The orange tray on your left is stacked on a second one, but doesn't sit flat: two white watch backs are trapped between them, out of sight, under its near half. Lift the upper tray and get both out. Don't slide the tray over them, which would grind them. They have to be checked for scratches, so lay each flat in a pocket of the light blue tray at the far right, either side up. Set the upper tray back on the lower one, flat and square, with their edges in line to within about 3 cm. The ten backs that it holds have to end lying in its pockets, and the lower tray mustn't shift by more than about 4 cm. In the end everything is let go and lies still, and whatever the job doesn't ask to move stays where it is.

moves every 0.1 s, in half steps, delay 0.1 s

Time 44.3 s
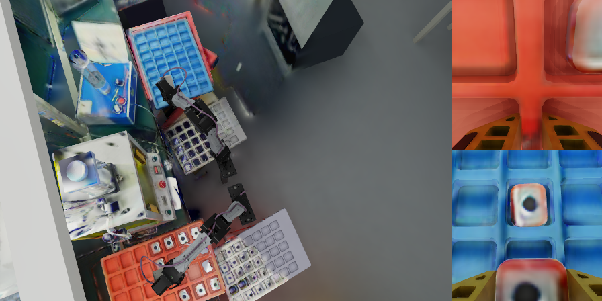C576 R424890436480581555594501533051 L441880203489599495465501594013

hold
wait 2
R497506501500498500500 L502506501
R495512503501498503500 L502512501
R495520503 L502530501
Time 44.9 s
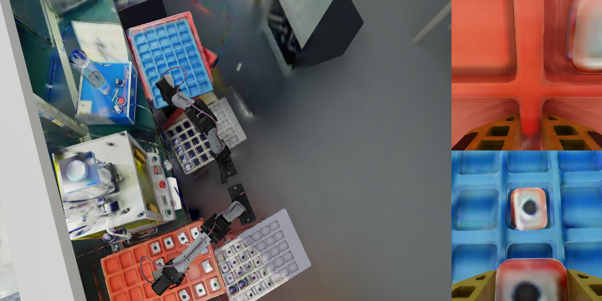C576 R424890437480581556595501533051 L441880203488599494465501594013

R498526499 L502548501
R501532496 L505560504
R505538491 L506562506
R505538491 L505554504
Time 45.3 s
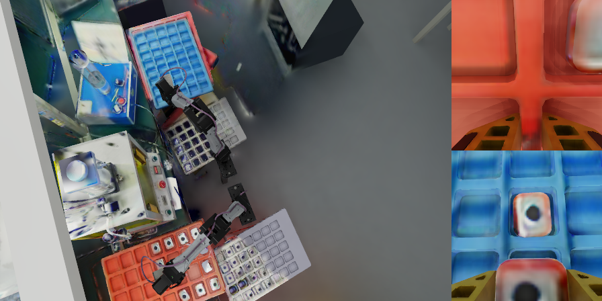C576 R423892438478579557595502533051 L440885203488599494465502594013

R506536489 L503546503
R505530491 L503540503
R507526490 L505538504
R506524489 L507536504
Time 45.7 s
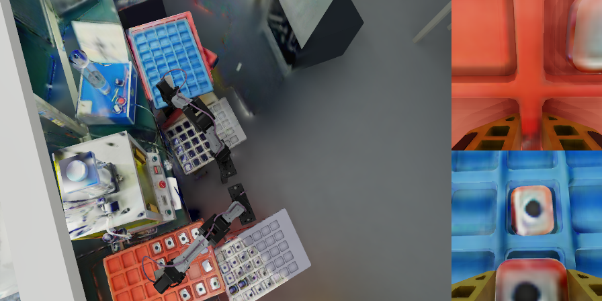C576 R423895438478579557595502533051 L440890202487599493465502594013

R507524490 L508534507
R507522490 L508528507
R508520488 L508522509
R508518488 L508518509
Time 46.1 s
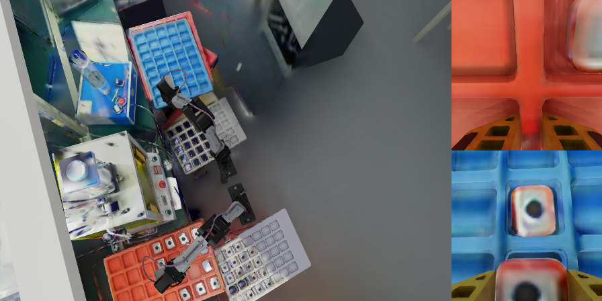C576 R423896438478579558594502533051 L440892202487599493465502594013

R508516488 L510518509
R508514488 L510518509
R504508493 L512518510
R501504496 L510516509
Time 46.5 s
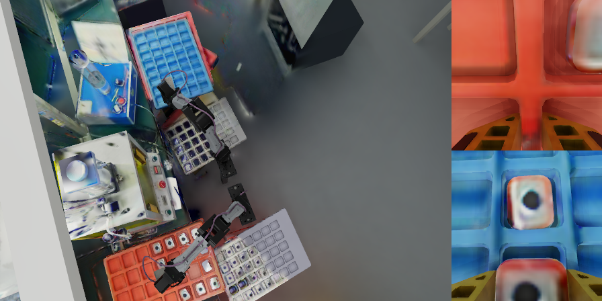C576 R424898437479580557595502533051 L440893202487599493465502594013

L508510507
L505506504
L505506504
L505506504
L505506504
L505504504
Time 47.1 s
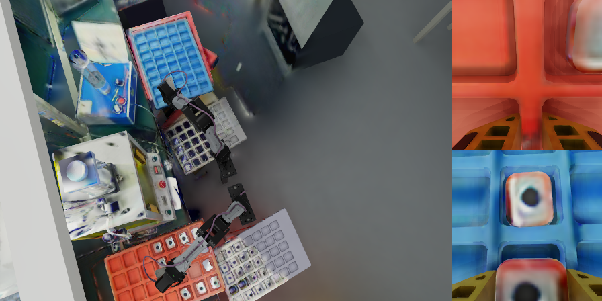C576 R424898437479580556595502533051 L440894203487599494465501594013

L505504504
L505504504
L505504504
L505502504
L505502504
L503502503
L503502503
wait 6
R500500500500500500514 L502496501500500500514
R500500500500500500509 L501490503
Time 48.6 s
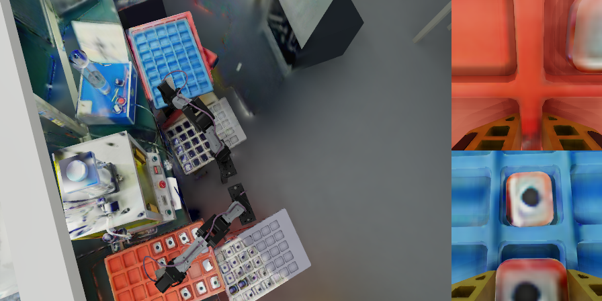C576 R424898437479580556594502533052 L440894203487599494465501594013

R500500500500502500508 L501490503500500500521
L499492504502500501510
L498492506504500501505
L498492508
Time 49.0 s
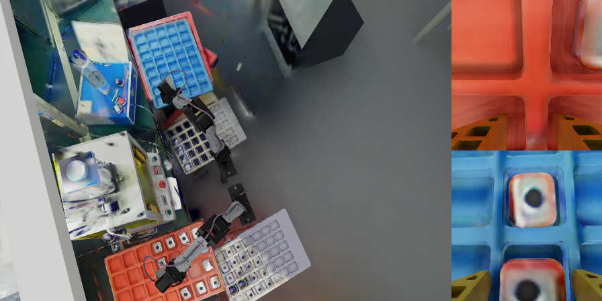C576 R423898437477580556594503534061 L441894202488599492465503594034

L498492508
L498492508
R502490501503502499500 L496482505503502505500
R501480503504502501500 L496470505500502506500
R503456499500502500500 L494442500494500513500
R502434492498500499500 L490414493486500519500
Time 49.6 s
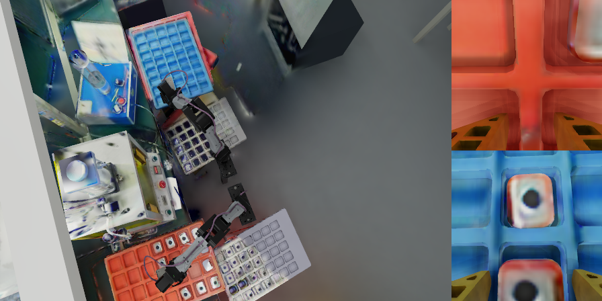C576 R424898437478580556594502533062 L442894204490599495465501594034

R507416485491500495500 L504384495485500520500
R506400481488502492500 L517366499487500521500
R505412483490502493500 L534370507493502517500
R509436478488502492500 L541376509496502513500
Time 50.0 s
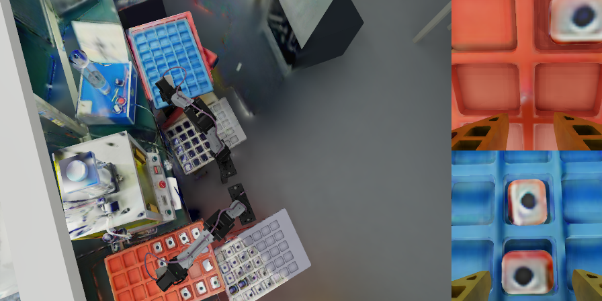C576 R425890436482583553595500533062 L444881205484598491465503594034

R512466475489500494500 L539392504496500513500
R507476479493500496500 L532402504496502511500
R500474487 L520422502496502511500
R494468494 L511438497494502511500
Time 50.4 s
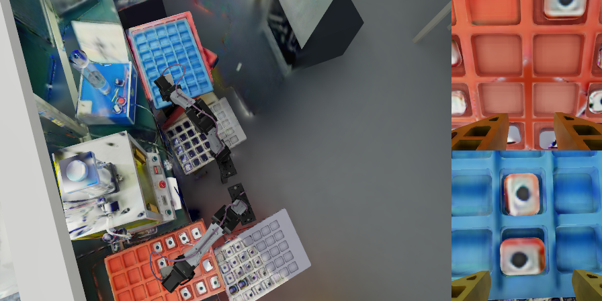C576 R427888434486587548595497532062 L451868208483598493465501594034

R492466499504500506500 L504454495494502511500
R489464501504500506500 L499460491493502510500
R491466503504500506500 L494462486490500512500
R491472503504500506500 L491462482489500513500
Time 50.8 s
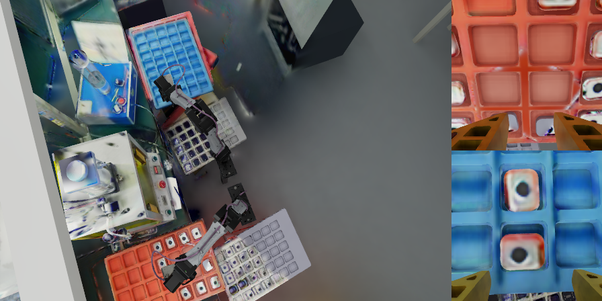C576 R427887433486587547595498532062 L453866209484599495466499594034

R497486501 L490462480489500513500
L490462480488500513500
R501506498 L491464482488500511500
R501508498 L493476489493500508500
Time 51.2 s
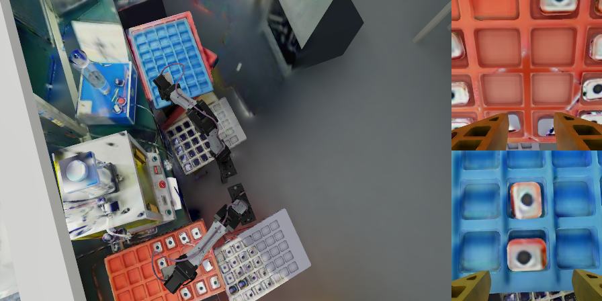C576 R426883434484586549595499532062 L452863208481598493466500594034

R501508498 L496490494496500505500
R501508498 L497502495
R501506498 L499506497
R501506498 L498506499
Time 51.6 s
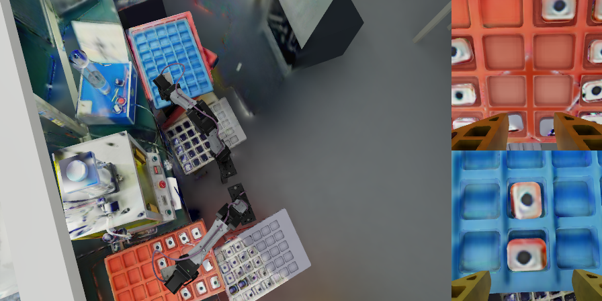C576 R426883434484586549595499532062 L452860207478597491466501594034

R501506498 L498506499
R501506498 L500506500
R501506498 L501506503
R501506498 L501506503
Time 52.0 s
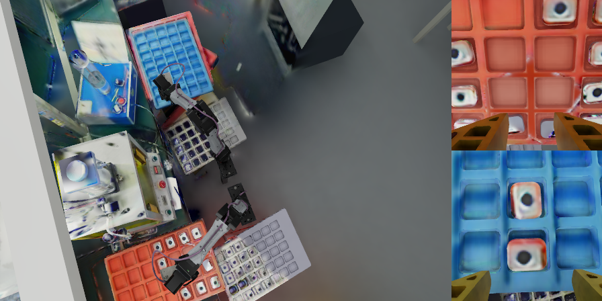C576 R426883434484586549595499532062 L451860207478597490466501594034

R501506498 L501506503
R501506498 L501504503
R501506498
R501506498
R501506498
R501506498
hold
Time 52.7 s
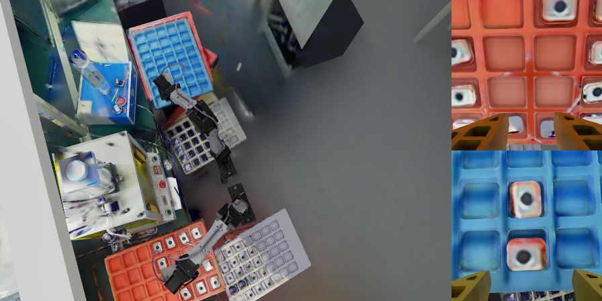C576 R426883433484586549595499532062 L452861207478597491466501594034

hold
hold
hold
hold
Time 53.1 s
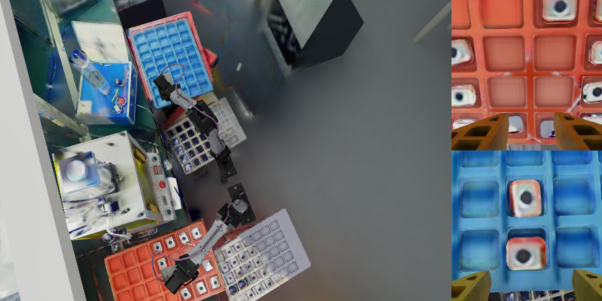C576 R426883433485586549595499532062 L452861207478597491466501594034

hold
hold
hold
hold
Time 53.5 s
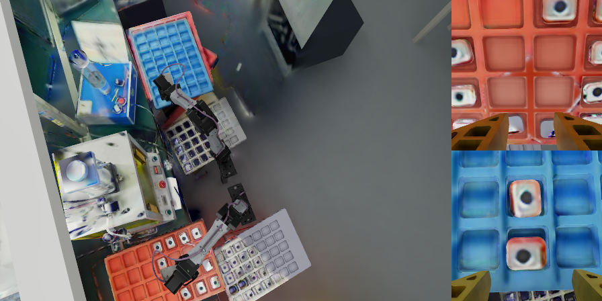C576 R426883433485586549595499532062 L452861207478597491466501594034

hold
hold
hold
hold
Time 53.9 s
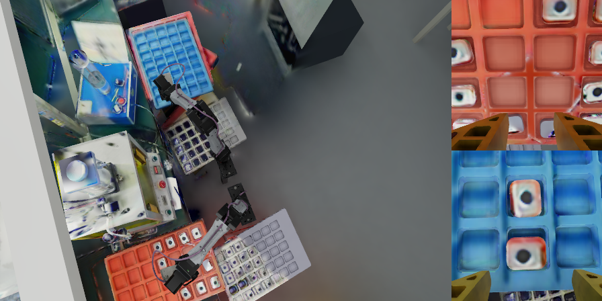C576 R426883433485586549595499532062 L452861207478597491466501594034

done
